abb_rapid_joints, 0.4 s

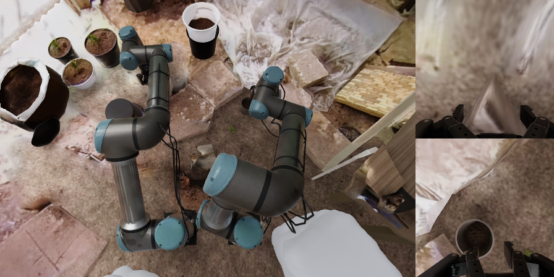R joints 68 -75 105 239 -83 -109, 574 -210 69, 5 11 -99, -100 6 -4, 43. L joints 94 -36 49 -89 -102 -220, 753 279 7, -22 -22 -95, 71 -70 0, 88. Camera 80 -3 1160, 29 1 -96, -1 -100 -1
T_ROB_R: MoveAbsJ [67.5,-74.8,105.1,239.3,-83.0,-109.0], vmax, fine, tool0;
T_ROB_R: g_MoveTo 43.2;
T_ROB_L: MoveAbsJ [94.0,-36.1,48.7,-88.7,-102.0,-219.8], vmax, fine, tool0;
T_ROB_L: g_MoveTo 87.6;

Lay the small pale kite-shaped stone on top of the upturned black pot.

T_ROB_R: g_MoveTo 43.6;
T_ROB_L: MoveAbsJ [94.0,-35.8,48.1,-87.8,-102.5,-219.6], vmax, fine, tool0;
T_ROB_L: g_MoveTo 47.6;
